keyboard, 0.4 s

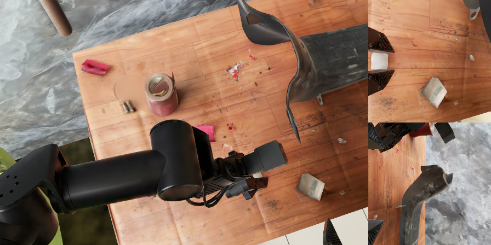R 325 786 67, -27 26 93, 96 -1 29, 103. L 177 920 152, 53 83 17, 32 0 -95, 28. Camera 944, 0 96 29, 100 0 0

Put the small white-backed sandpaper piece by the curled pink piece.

L> r1 w1 x28
